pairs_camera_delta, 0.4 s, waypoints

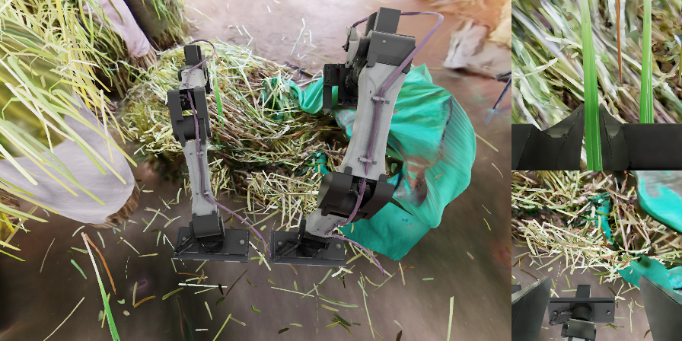R 223 -157 682, 2 0 100, 100 4 -2, 87. L -214 -319 1088, -9 -21 97, 99 -12 6, 14. Camera 959, 0 -48 -88

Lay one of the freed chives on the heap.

R: position x=+0 y=+0 z=+0 rotation rx=+0.2 ry=+0.0 rz=-0.1 | L: position x=+0 y=+2 z=+2 rotation rx=-0.5 ry=+0.3 rz=-0.2 grip=-2
